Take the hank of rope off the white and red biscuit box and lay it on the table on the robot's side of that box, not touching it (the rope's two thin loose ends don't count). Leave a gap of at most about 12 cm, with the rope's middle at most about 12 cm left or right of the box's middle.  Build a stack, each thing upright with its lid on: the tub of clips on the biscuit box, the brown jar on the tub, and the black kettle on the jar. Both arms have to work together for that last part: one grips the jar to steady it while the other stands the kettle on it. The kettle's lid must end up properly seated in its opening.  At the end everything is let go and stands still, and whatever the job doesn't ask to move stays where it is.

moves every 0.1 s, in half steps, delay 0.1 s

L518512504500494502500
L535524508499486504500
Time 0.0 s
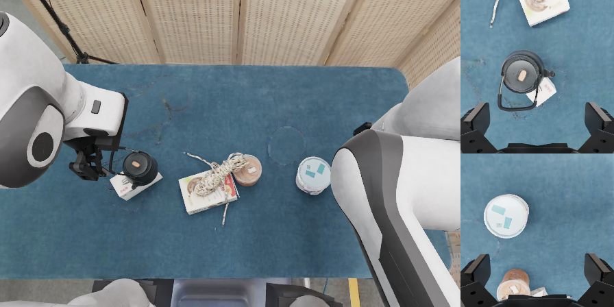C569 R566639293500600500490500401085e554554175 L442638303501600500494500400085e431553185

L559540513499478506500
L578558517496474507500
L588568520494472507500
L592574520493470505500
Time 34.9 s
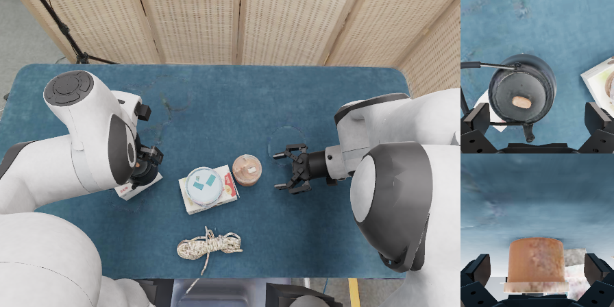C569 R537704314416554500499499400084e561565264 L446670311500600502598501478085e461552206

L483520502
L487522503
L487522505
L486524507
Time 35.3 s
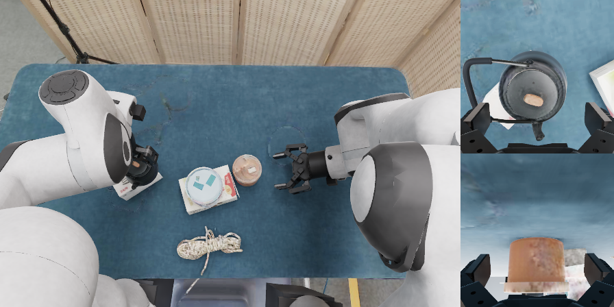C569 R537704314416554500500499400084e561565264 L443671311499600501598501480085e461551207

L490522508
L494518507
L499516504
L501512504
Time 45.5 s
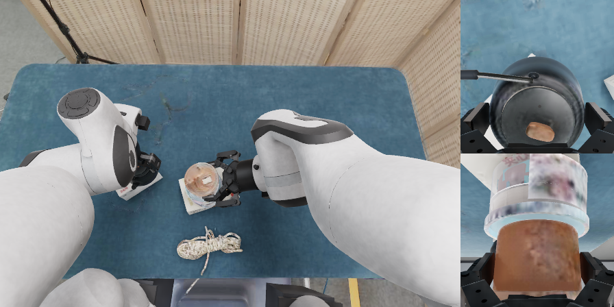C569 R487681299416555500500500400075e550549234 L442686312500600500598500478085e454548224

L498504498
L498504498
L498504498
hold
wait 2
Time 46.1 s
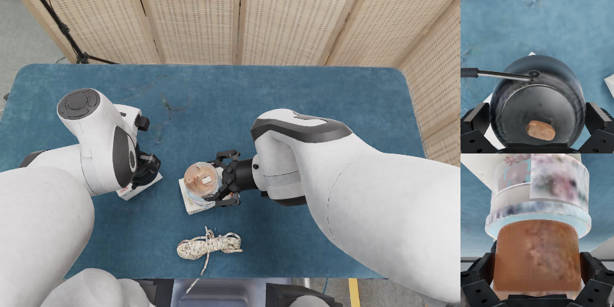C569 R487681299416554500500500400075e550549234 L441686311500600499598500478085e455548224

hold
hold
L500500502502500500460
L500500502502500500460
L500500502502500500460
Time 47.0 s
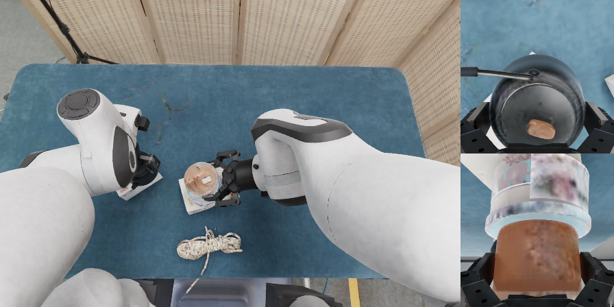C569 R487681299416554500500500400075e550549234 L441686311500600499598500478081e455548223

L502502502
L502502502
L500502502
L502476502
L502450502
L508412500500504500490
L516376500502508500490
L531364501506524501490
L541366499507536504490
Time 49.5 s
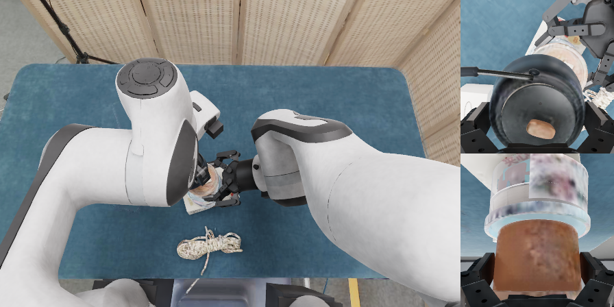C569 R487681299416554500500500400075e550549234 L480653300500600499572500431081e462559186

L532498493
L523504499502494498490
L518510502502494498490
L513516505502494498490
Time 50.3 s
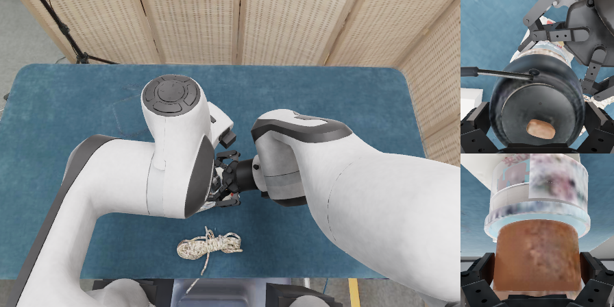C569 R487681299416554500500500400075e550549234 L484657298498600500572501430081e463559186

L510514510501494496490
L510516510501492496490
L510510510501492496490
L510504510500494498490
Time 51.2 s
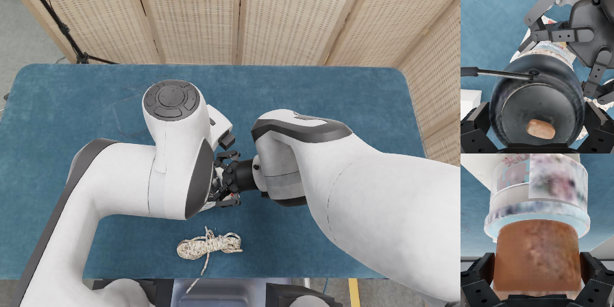C569 R487681299416554500500500400075e550549234 L484660298499600500573501431081e463559187

L509502506
L507502504
L504500501
L502500500
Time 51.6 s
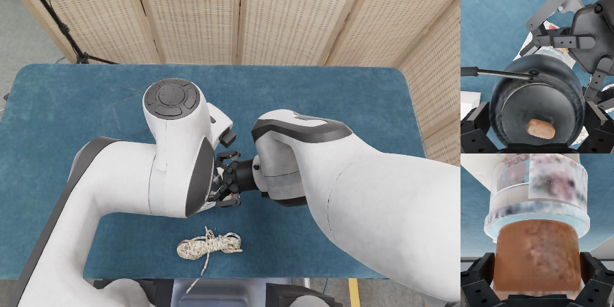C569 R487681299416554500500500400075e550549234 L485660299500600501574501433081e462558188

hold
hold
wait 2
L500500498500500502514
hold
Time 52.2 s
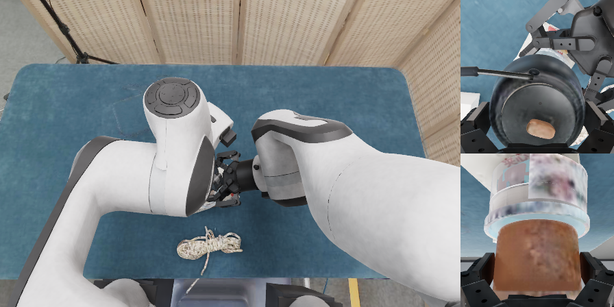C569 R487681299416554500500500400075e550549234 L486660299500600500574500433081e462558188

hold
hold
L496498499
L494498499
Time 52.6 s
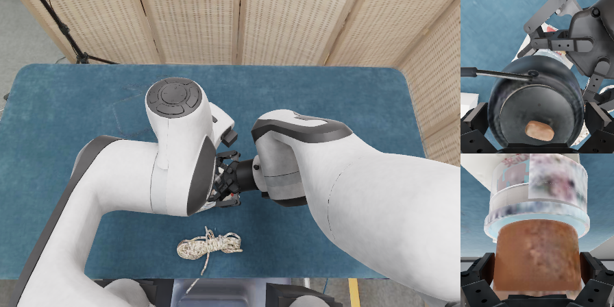C569 R487681299416554500500500400075e550549234 L486660299500600500574500433085e462557189

L494498499
L494498499
L496498499
L496498499
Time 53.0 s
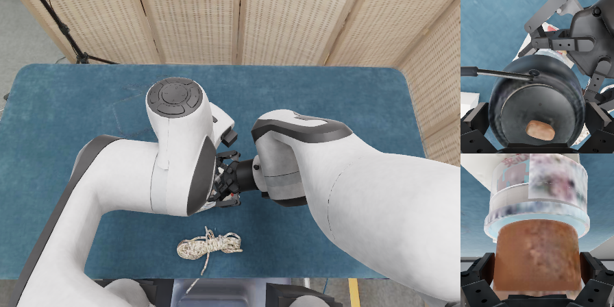C569 R487681299416554500500500400075e550549234 L486660299500600500574500433085e462557189

hold
L498484500
L498470500
L498456500
L497446497
L493442494
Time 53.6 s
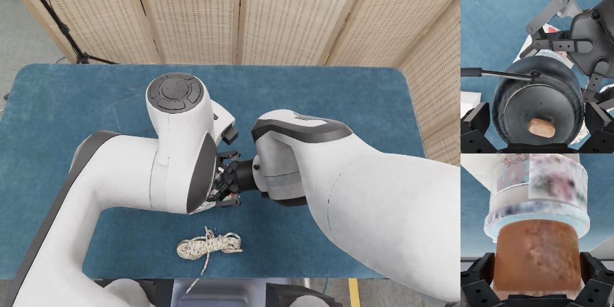C569 R487681299416554500500500400075e550549234 L486658300500600500574500433085e462557189

L490440492
R500498500500500500514 L482442490
R500498500500500500510 L476442488
R518498500500500500510 L470444489
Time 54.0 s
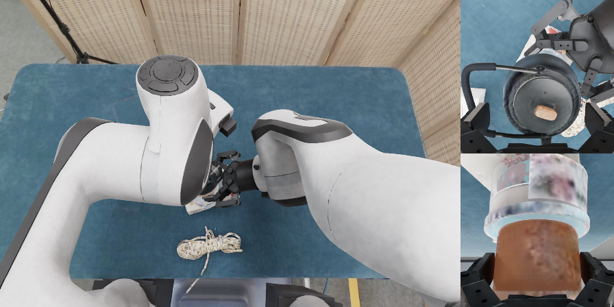C569 R487681299416554500500500400076e550549234 L485651301500600499575500433085e461558187

R535498500500500500507 L468446489
R552492505 L466448488
R566488508 L466448486
R569476511 L476460487500506498500
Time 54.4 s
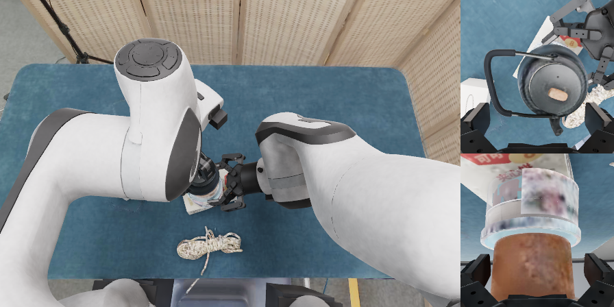C569 R491683298417555499500498400084e551549234 L480644301499600499576500435085e461559185

R565466512505500503500 L487472487500508498500
R555460510505500503500 L495484487502508498500
R543460508505498503500 L497490487502508498500
R534460505505498503500 L497490487502506500500
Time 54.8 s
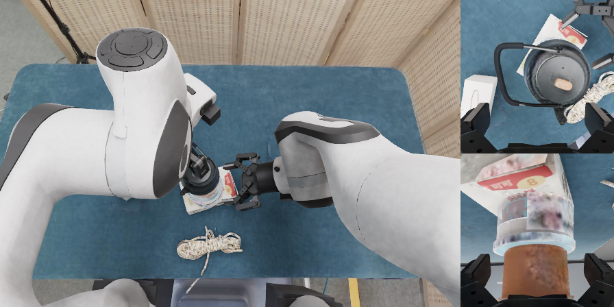C569 R500683298417555500499498400084e554548233 L478641301500600499576500435085e461559184

R529464507 L497490487502506500500
R527466508 L496492489
R527466508 L498494491
R527468508 L497498493
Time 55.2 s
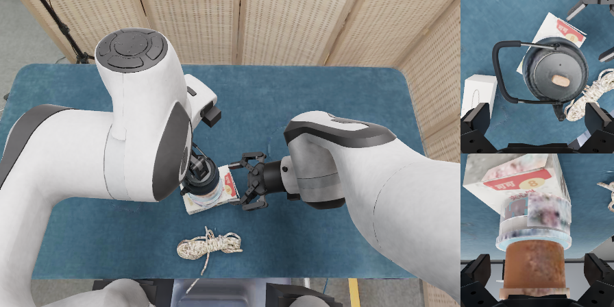C569 R503681298417555500500499400084e556548231 L478640300499600500574501433085e461560182

R525468508 L499504496
R523468507 L498506498
R517472508 L500506500
R512474509 L502504500
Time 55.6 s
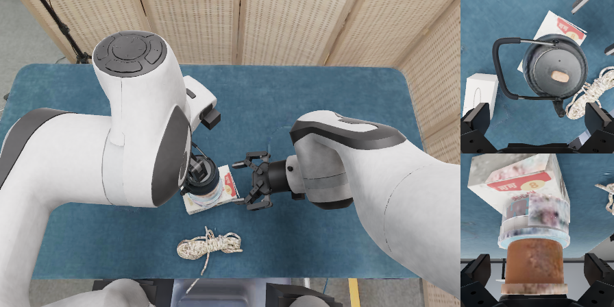C569 R506679298416555500500500400084e556547230 L478640299498600500574501433085e461561181

R508476508 L503502503
R508476508 L505502503
R508476508 L505500503
R508478508 L505500503
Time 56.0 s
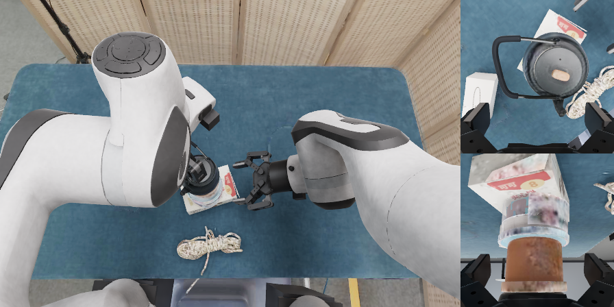C569 R506679298416555500500500400084e557547229 L477640299498600500574501433085e461561181

R507484508 L505500503
R503492505 L505500503
L505500503
R498504500 L505500503
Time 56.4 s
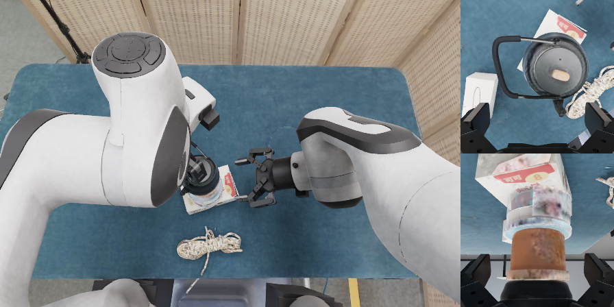C569 R507676299416554501499500400084e558547226 L477640299499600500574501433085e461561181

R498506500 L503500503
R498506500 L503500503
R498506500
R498506500
R498506500
R498506500
R498506500
R500506500
R500506500
R500504500
R500504502
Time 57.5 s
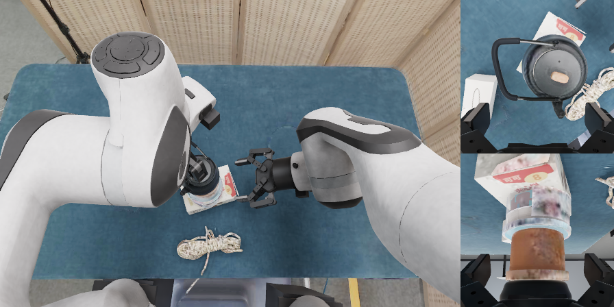C569 R507676299416554501499500400084e558547227 L478640299499600500574501433085e461561181

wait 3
R499498504
R499498504
hold
hold
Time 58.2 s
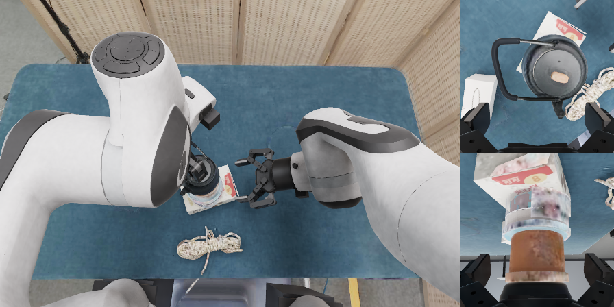C569 R507676299416554500499500400084e558547227 L478640299499600500574501433085e461561181

hold
hold
hold
hold
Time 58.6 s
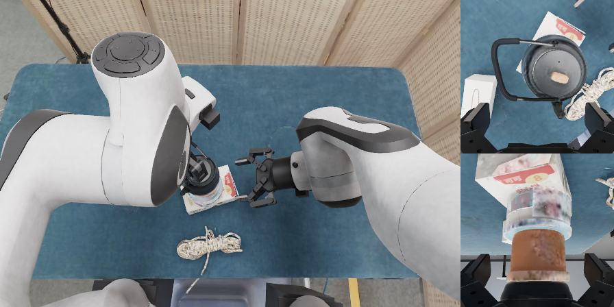C569 R507676299416554500500500400084e558547227 L478640299499600500574501433085e461561181

hold
hold
hold
hold
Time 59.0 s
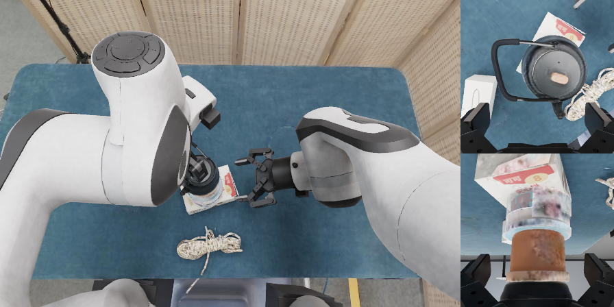C569 R507676299416554500500500400084e558547227 L478640299500600500574501433085e461561181

done
